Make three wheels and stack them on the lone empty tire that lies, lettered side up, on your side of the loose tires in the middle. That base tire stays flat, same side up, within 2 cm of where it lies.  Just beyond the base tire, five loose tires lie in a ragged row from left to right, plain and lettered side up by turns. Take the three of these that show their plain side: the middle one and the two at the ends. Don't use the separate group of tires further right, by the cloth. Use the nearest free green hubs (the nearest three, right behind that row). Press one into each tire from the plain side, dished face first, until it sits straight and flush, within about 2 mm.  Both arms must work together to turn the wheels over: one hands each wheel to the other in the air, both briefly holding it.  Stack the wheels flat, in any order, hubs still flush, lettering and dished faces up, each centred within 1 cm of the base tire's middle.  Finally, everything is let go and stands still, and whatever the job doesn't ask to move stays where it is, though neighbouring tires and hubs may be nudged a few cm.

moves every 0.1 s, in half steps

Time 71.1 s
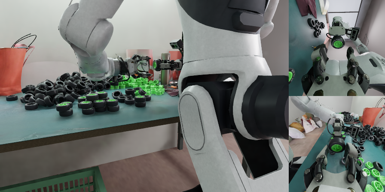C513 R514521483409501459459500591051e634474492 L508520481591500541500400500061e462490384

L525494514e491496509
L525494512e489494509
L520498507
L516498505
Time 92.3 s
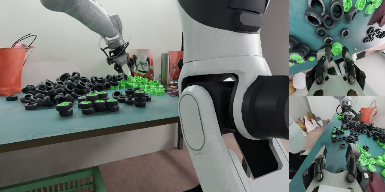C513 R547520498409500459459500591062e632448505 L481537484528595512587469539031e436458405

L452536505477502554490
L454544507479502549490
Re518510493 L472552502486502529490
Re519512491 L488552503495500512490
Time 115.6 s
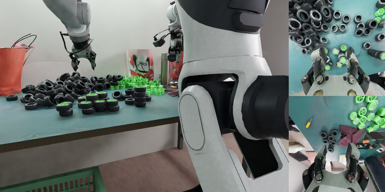C513 R541519511500600500468500595062e614427509 L433524472493583556599500512063e433440364

done
